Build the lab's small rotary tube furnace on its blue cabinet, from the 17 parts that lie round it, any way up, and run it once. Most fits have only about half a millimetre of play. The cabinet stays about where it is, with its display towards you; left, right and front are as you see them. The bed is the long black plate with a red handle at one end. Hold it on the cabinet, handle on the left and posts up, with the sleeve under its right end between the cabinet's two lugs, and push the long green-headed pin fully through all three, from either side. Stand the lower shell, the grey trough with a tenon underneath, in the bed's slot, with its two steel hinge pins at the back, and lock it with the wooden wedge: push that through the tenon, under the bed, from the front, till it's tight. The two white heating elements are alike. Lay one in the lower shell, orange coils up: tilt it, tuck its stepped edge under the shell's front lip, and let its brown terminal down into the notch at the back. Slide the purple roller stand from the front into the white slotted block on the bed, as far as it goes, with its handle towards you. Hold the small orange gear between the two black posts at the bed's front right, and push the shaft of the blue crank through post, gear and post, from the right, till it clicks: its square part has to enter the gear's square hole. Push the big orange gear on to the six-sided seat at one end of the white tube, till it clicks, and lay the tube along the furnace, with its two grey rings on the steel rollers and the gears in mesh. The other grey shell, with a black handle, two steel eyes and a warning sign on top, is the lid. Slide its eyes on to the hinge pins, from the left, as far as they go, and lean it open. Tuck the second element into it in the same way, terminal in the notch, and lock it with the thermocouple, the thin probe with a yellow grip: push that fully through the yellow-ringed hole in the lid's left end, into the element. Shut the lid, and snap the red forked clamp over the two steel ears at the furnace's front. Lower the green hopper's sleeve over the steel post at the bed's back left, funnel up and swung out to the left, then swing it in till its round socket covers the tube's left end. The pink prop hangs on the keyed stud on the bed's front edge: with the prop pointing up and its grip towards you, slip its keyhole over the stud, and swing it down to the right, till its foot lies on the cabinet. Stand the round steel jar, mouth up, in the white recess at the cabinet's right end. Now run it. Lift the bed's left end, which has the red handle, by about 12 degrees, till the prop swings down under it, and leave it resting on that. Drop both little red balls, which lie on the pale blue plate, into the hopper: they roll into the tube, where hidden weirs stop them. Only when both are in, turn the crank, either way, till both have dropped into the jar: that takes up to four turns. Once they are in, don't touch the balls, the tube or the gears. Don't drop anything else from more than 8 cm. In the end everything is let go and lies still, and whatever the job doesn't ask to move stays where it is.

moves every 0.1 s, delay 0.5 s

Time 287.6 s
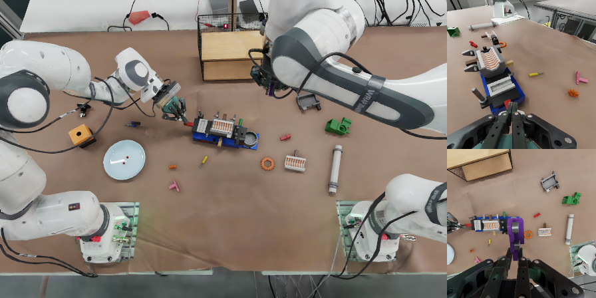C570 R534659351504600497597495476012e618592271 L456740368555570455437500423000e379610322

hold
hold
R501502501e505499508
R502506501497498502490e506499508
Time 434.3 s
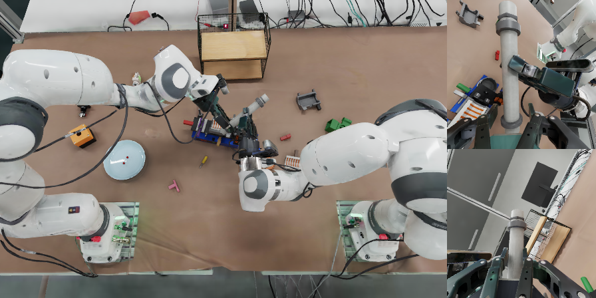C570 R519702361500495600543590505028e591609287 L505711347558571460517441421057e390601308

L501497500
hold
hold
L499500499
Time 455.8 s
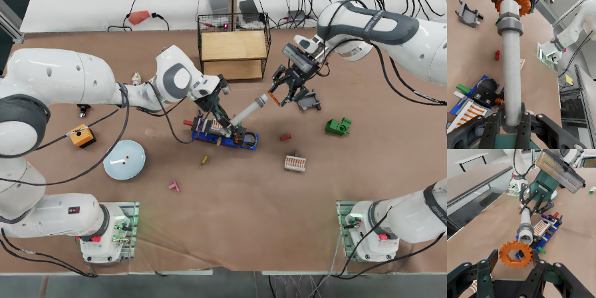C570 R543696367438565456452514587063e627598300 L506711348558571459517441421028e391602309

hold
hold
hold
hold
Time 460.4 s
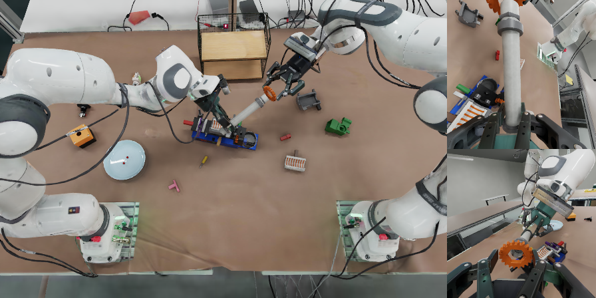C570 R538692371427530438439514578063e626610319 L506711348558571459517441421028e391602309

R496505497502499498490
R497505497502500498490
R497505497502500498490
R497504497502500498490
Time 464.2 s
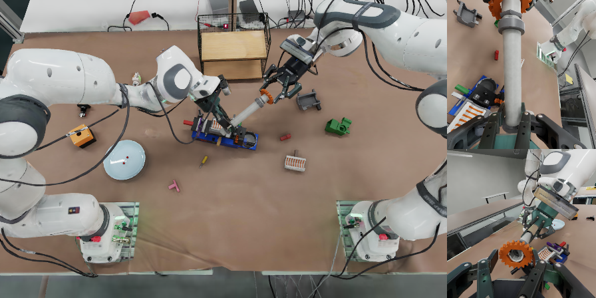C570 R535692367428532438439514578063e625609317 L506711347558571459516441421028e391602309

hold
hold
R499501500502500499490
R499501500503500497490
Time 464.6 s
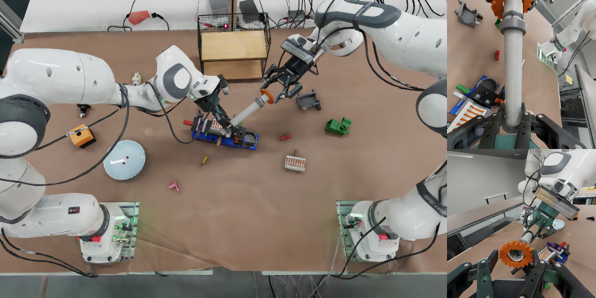C570 R536692367428532438439515578063e625609317 L506711348558571459516441421028e391602309

R499501500505501495490
R499501500506502493490
R498500500508504491490
R498500500509505489490
R498500499510506488490
R499500497510506488490 L502500498
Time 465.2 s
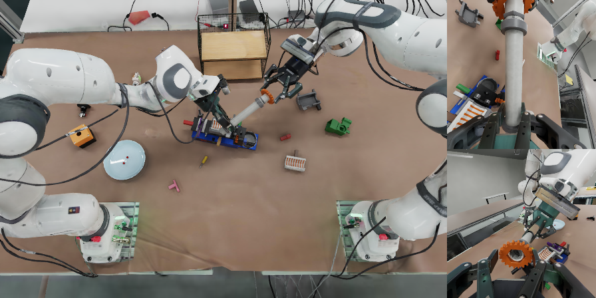C570 R536692367428532438439515578063e625609316 L506711348558571459517441421028e390602309

R500500497510506489490 L502500498
R500500497510507489490 L502500498
R500500497510507489490 L502500498
R500500497509507489490 L502500498
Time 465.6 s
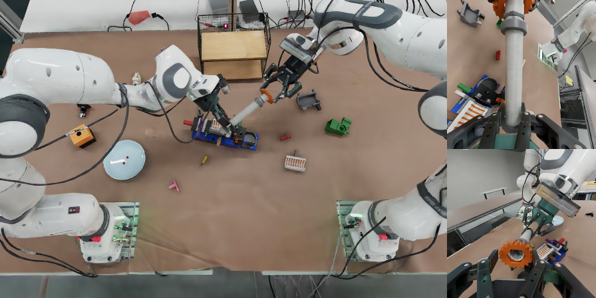C570 R536692368430539440440514579063e625607314 L505711348558571460518440422028e390602309

R500502498508506491490 L502500498
R500503499507506492490 L502500499
R499504500506505494490
R499505501506505494490
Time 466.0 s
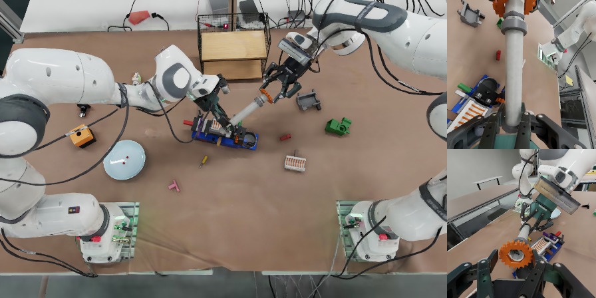C570 R535692368432549446444513582063e625603309 L505711348558571460518440422028e390602309

R499506503506505494490
R499507504507505494490
R499506503506505495490
R499505502505505496490
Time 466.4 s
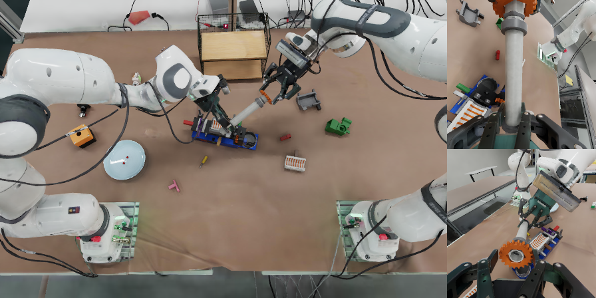C570 R535692367434556450447513584063e625601305 L506711348558571459518440422028e390602309

R499504502505505496490
R499504503504505496490
R499504503504505497490
R500504504504504497490
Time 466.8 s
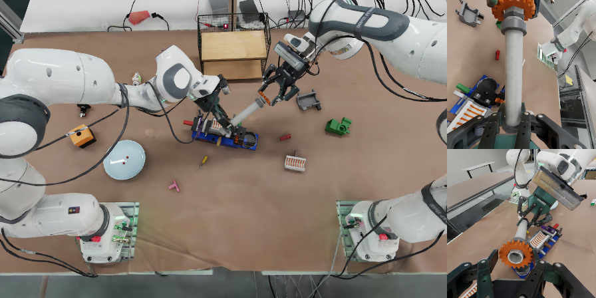C570 R534694367435559452448512585063e625600303 L506711348558571459517440422028e391602309

R500503504504504497490
R500503504504504497490
R500503504504504497490
R500503503504504497490
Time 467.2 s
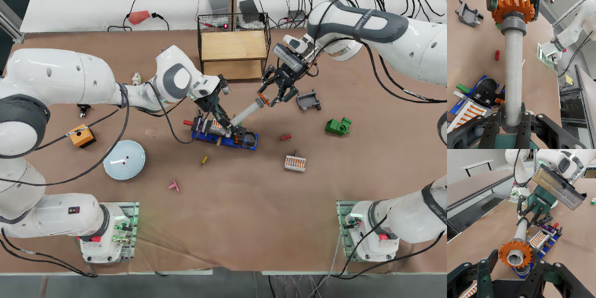C570 R533694366436560453448512585063e624600303 L506711348558571459517441421028e391602309

R500502502503503498490
hold
hold
R501501502
R500501502
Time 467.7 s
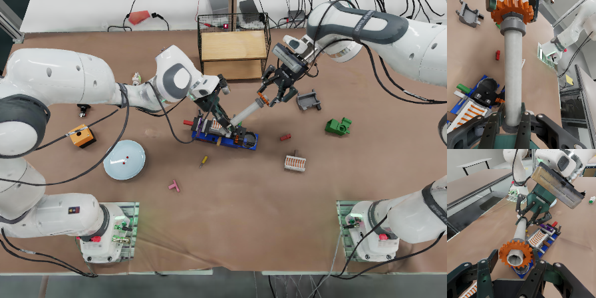C570 R533695366436562455450511586063e625599302 L505711348558571460517441421028e391602309

R500501503
R500500502
R499500502
R499500502
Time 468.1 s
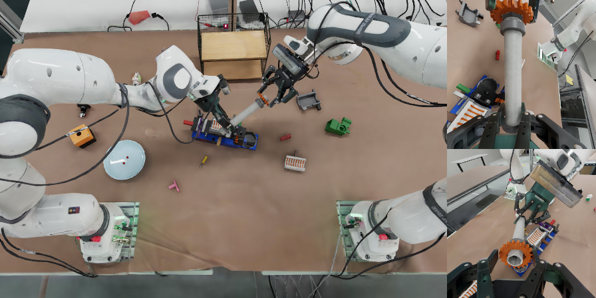C570 R533695366436564457452510587063e625598300 L506712348558571459517441421028e391602309

hold
R498501501500501501490
R497501500501503501490
R496501499501503504490
R495501498501502507490
R494499496501499508490
R494498495501496508490
R493498495501494506490
R493498494501493504490
R492499494502494501490
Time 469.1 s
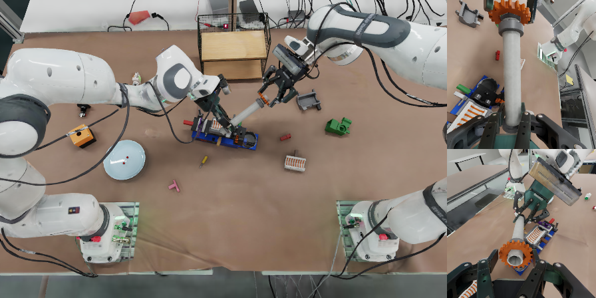C570 R534696367435564458453510588063e625598300 L506712348558571459517441421028e391602309

R492501495503495498490
R492501494504498497490
R491502494504502496490
R490502493502505498490
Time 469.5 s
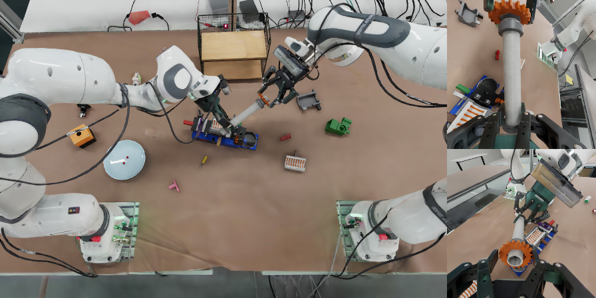C570 R534696366435563458451507587063e625598300 L506712348558571459517441421028e391603310

R490501491501508499490 L501498499
R491500490498508502490 L502497497
R491500489495508504490 L502497497
R491499489492506506490 L502497497
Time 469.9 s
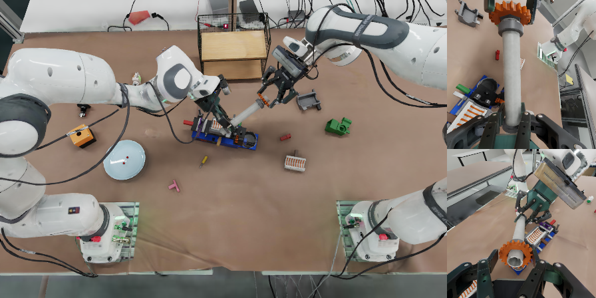C570 R533696367437566459449506586063e625598299 L506712348558571459517441421028e391603310

R491498490490504507490 L502497498
R493497493490500505490
R493497494489498504490
R493498496491496501490 L498500501
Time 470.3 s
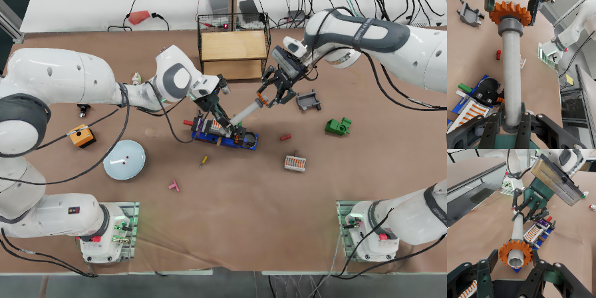C570 R533697367436568463455506589063e625597298 L505712348558571459517441421028e391603310

R492499498492495498490 L497501503
R492500499495496496490 L497501503
R493501498497497494490 L497501503
R494502497500499495490 L497501502
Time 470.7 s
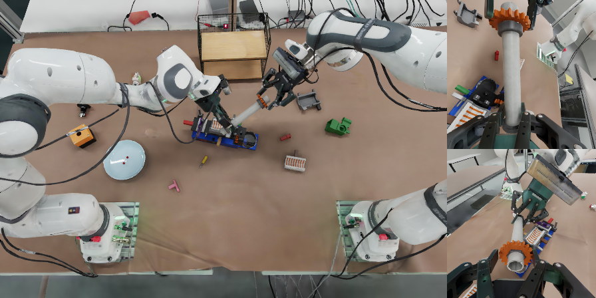C570 R533697365434564461457510590063e625597298 L506711347558571459516441421028e391602310

R495503497502501495490 L498501501
R495503496503502500490 L498501501
R495502495504502503490
R497501493502500505490 L500500498
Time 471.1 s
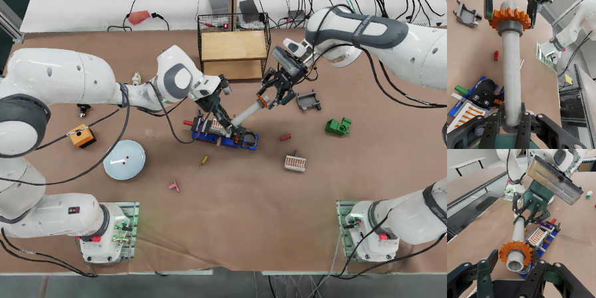C570 R532696365436563457455514588063e624598300 L506711347558570459516441421028e391602310

R497500491501498506490 L501500497
R497500491501498506490 L501500497
R497500492500499505490 L501500498
R497499492500499505490 L501499498
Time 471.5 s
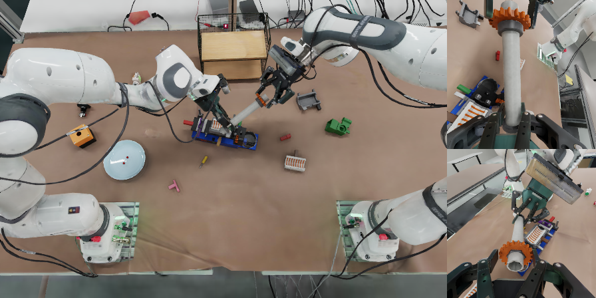C570 R532696366437566459456513589063e624598300 L506711348558570459517441421028e390602310

R497499493500499505490 L501499498
R497499493500499505490
R497498493500500504490
R497498494
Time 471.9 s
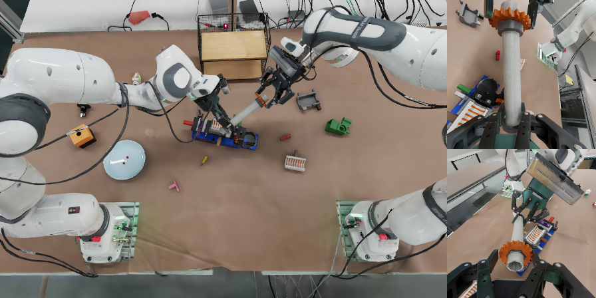C570 R532697366437566460455511589063e624598299 L505712348558570459517441421028e390603310

R497497495 L501498500
R497497497 L501498501
R497498497 L500499502
R497499498 L500499502
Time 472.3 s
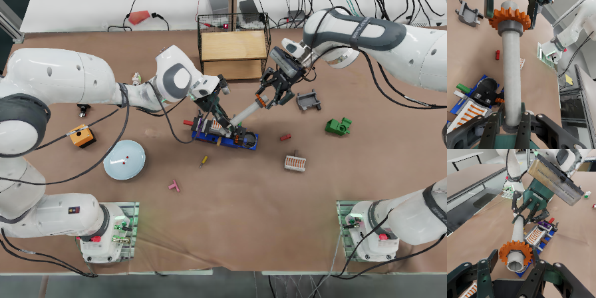C570 R531697366435565460455510589063e624598299 L505712348558571459517441421028e390602310

R497499498 L500500502
R497500498 L501500502
R497500498 L501500502
R497500498 L500500502
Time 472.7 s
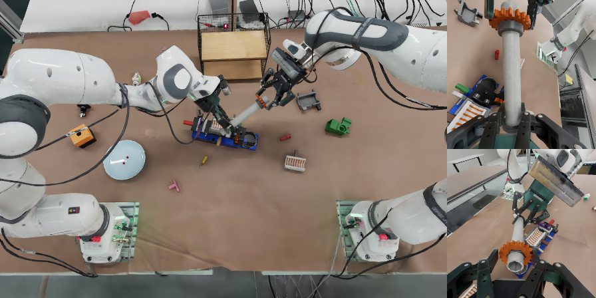C570 R532697365434564460455509589063e625598299 L506711347558571459517441421028e391602309

R497500498 L500500502
R497500498 L500500502
R497500498 L500500502
R497500498 L500500502
R498500498 L500500502
R500500499 L500500502
R500500499500500500520 L501500502
R500500499500500500520 L501500502
R500500498499500500520
R501500499500500500516
R503498504 L497505496
R505498506 L496507495
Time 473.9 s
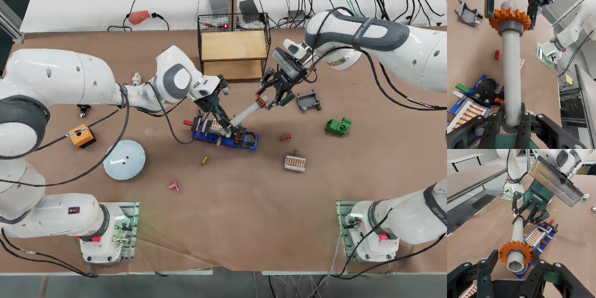C570 R532696365434564460455509589063e625597298 L506711347558571459517441421028e391602309

R505498506 L496507495
R505498506 L496507495
R504498505 L496507495
R502498503 L496506496
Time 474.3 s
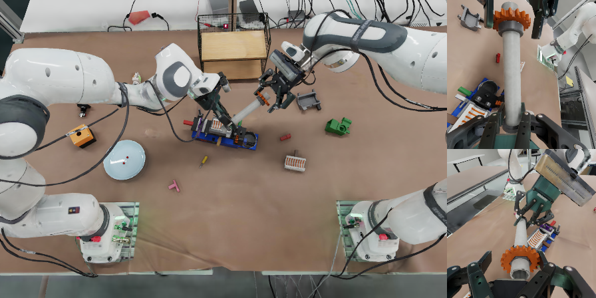C570 R530697363434563459454509588083e625597298 L507710349559570460517441421028e391602309

L497504497
L498503499
L498501500
hold
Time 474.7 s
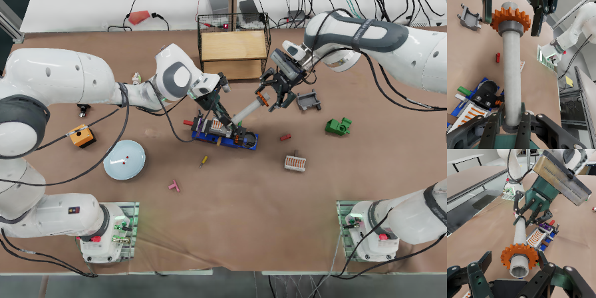C570 R531697364434564460455509589083e625597298 L506710349559570460517441421028e391602309

hold
hold
hold
R506494504
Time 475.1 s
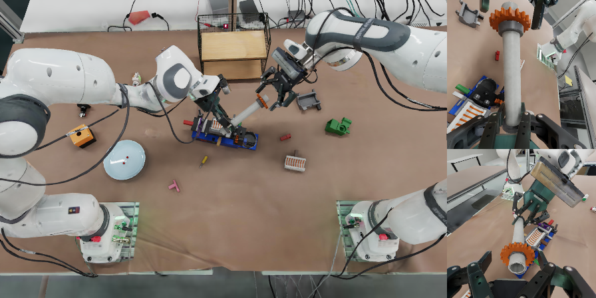C570 R532696365434564461455508589083e625597298 L506711348558570459517440422028e391602309

R513487508
R518482512497502498500
R523479515495505495500
R523482514490509491500
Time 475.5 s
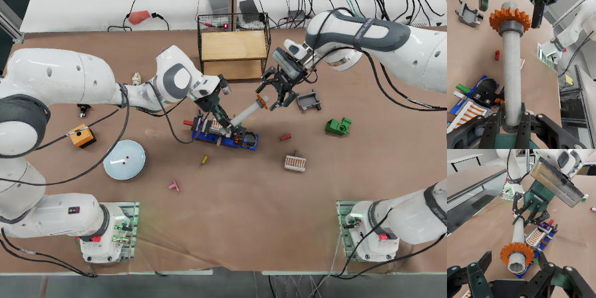C570 R532696365434564461455508589083e625597298 L506711348558571459517441421028e391602309

R522487512486513488500
R521493511484515486500
R521497510483516485500
R522502510483517484477 L498500501503501502490
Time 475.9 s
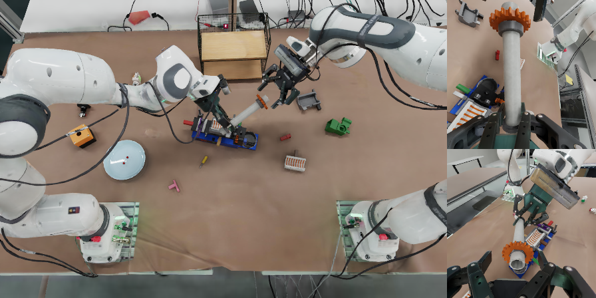C570 R534693366433562460456509589083e626597297 L506711348558571459517441421028e391602309

R523505510482517484477 L495501503505503503490
R523509509482517484477 L489501507509505505490
R523511509482517485493 L485501510512507506490
R522514509482517485500 L480501515516508508490
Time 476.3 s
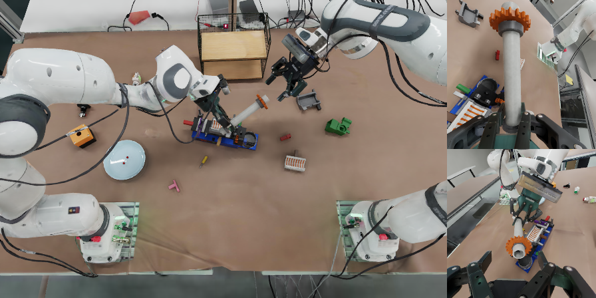C570 R539688370432562461469524592083e628596297 L506711348558571459517441421028e391602309

R521517508482517485500 L476500517518510509490
R521521508482517484500 L474501518520511511490
R520524507482517484500 L473501517520512512490
R520525508481517484500 L472503516519512512490
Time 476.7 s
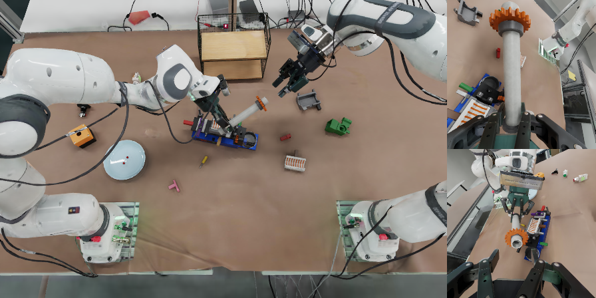C570 R545689372433564461489543590060e629596297 L504713348554574460515445418028e391602309

R519526508481517485500 L472504516518512513490
R519527509482517485500 L471505515518512513490
R519527509482518485500 L471506515517512514490
R520527508482518484500 L472508513516512514490
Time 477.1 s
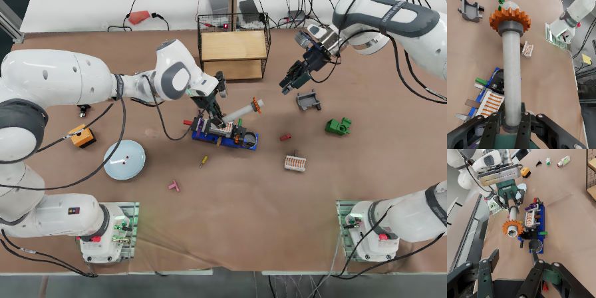C570 R550691374434565462510557581060e630596298 L496715354543584468509460409028e391600306

R519527508482518484500 L473510513516512514490
R519527509482518484500 L477514510515512514490
R518526509483517485500 L482517507514512514490
R515523508488513488500 L490513503510508510490
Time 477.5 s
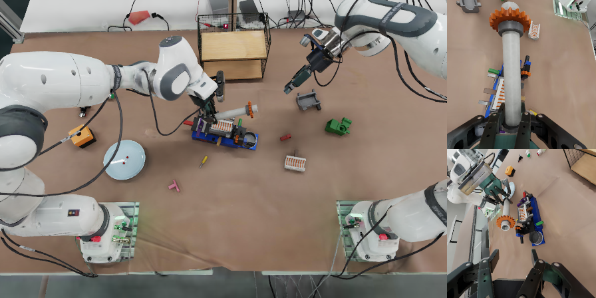C570 R555695375435566462531568566060e630597299 L488717360528593478498478402028e392599303

R515523508488513488500 L497513501508506507490
R515523508488513487500 L500513501506504506490
R513521507489511488500 L502513501505503504490
R513520507490511489500 L504514500503501502490
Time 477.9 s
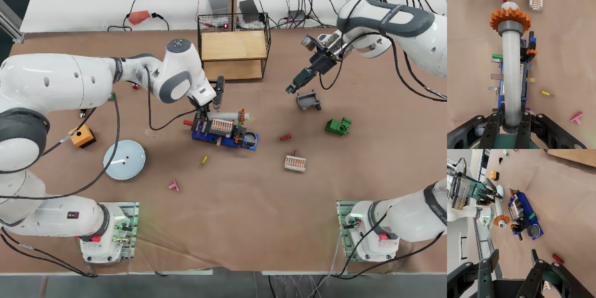C570 R559699376435566462549574546060e630598301 L480721364512599490484492402028e394599302

R512519507490510489500 L506514499
R512519508491510489500 L506513500502499500490
R511519507492509490500 L507512500
R511518507492509490500 L507509500
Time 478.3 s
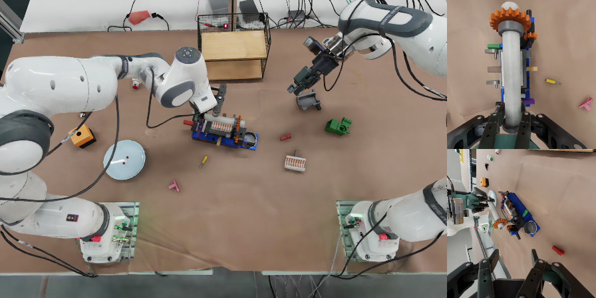C570 R562703377436567462560574530060e630599303 L476724365502600497475498403028e395599302

R512518507491510490500 L507506500502498499490
R511517506492509490500 L507504500502498499490
R510516506493508491500 L507503500502497499490
R508515505495505492500 L507503500502497499490
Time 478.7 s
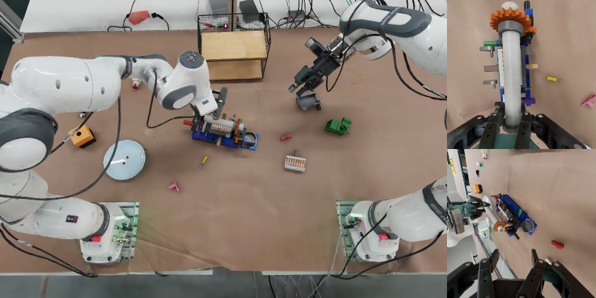C570 R564705378436567462567573516060e630599304 L476727365499600499473498404028e396600303

R506514504497503493500 L507503500502498499490
R506513504498501494500 L506503499
R505513504498501495500 L504503499
R505513504498501495500 L502502499
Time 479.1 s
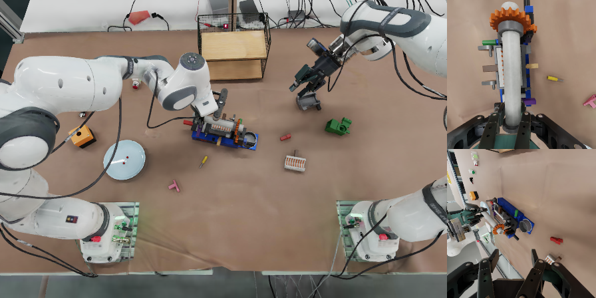C570 R566706379437568463571570505060e630599304 L476728365499600499472498404028e396600304

R504511504499501496500
R502508504
R500503504
R499500503
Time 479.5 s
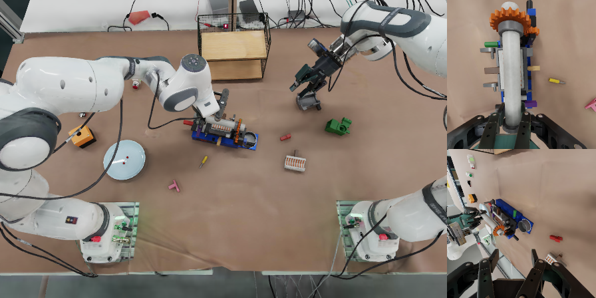C570 R567706379437568463573568501060e630600304 L477729365499600500474500403028e397601304

R498498503
R498498501
R499498499
R499499498
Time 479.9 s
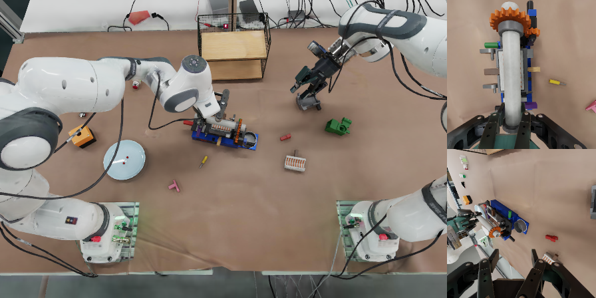C570 R568710379439570462575566499060e630600305 L478729365500600500474500403028e397601304

R499500498
hold
hold
hold
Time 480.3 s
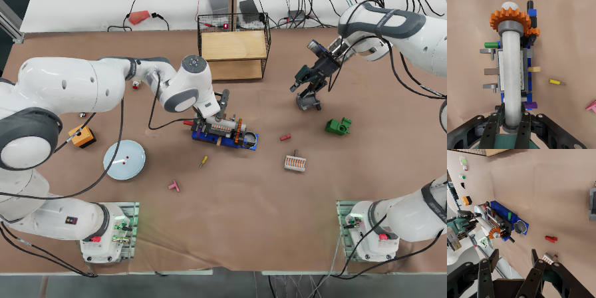C570 R568710380439570463576565500060e630600306 L478729365499600500474500403028e397601304

hold
L499503501500499499490
L499507501
L498511501500499498490
L498514502499498498490
L498512502
L499510502
L500507502
L501505502
L501504502
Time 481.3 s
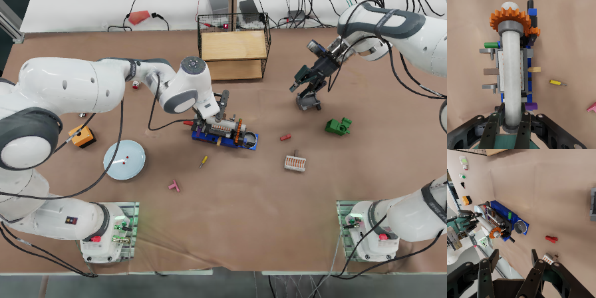C570 R568710380439570463576565500060e630600306 L478730365501600501475501403028e397601304

L500504503
L500504503
L500505502
L500505502
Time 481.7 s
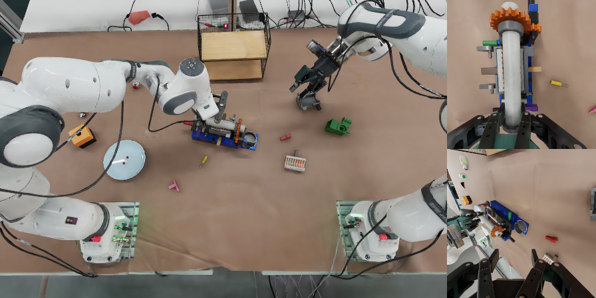C570 R568710380439570462576565500060e630601306 L477733365501600500475500403028e397602305

L501506502
L500506502
L500506502
L500505502
L501505502
L501505502
L501505501
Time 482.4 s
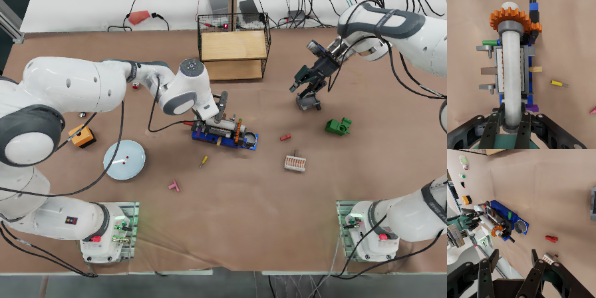C570 R568710380439570462576565500060e630601306 L477733365501600500475501403028e397602306

L501505501
L501506501
L500506502
L500506502
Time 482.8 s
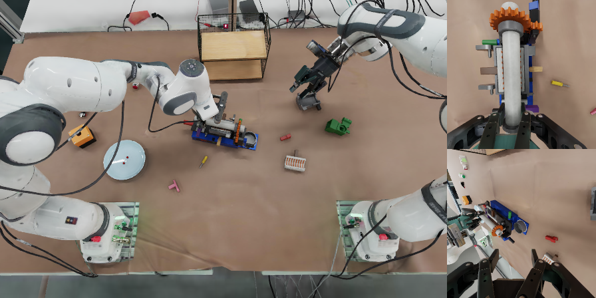C570 R568710380439570462576565500060e630601306 L477734365502600500475501403028e397602306

L500506501
L501505501
L501505501
L501505501
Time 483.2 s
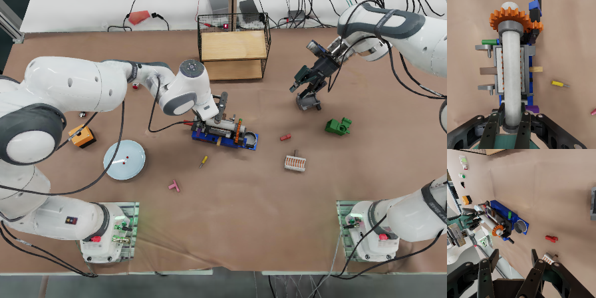C570 R568710380439570462576565500060e630601306 L477734365502600500476501403028e398602307

L501506501
L501506501
L501505500
L501504500
